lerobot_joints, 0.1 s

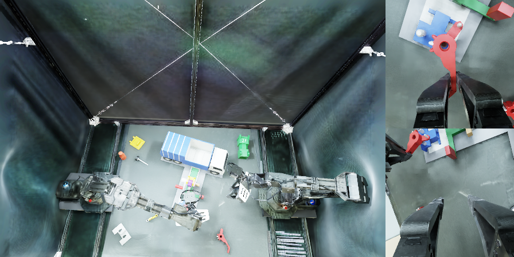R joints -10 -38 57 20 35 10, -5 -192 160, -11 60 -79, 83 -39 -41, 31. L joints -17 37 -21 13 81 -123, -108 -14 72, 24 4 -97, 21 -98 2, 7. Camera -218 11 1257, 44 -2 -90, 3 -100 3
{"right_j1.pos": -9.5, "right_j2.pos": -37.5, "right_j3.pos": 57.2, "right_j4.pos": 20.5, "right_j5.pos": 34.8, "right_j6.pos": 10.3, "right_grip.pos": 49, "left_j1.pos": -17.1, "left_j2.pos": 36.8, "left_j3.pos": -21.2, "left_j4.pos": 12.9, "left_j5.pos": 80.9, "left_j6.pos": -123.0, "left_grip.pos": 11}

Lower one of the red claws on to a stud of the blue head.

{"right_j1.pos": -9.5, "right_j2.pos": -37.5, "right_j3.pos": 57.2, "right_j4.pos": 20.5, "right_j5.pos": 34.8, "right_j6.pos": 10.3, "right_grip.pos": 50, "left_j1.pos": -17.2, "left_j2.pos": 36.0, "left_j3.pos": -20.2, "left_j4.pos": 13.1, "left_j5.pos": 80.5, "left_j6.pos": -123.4, "left_grip.pos": 0}
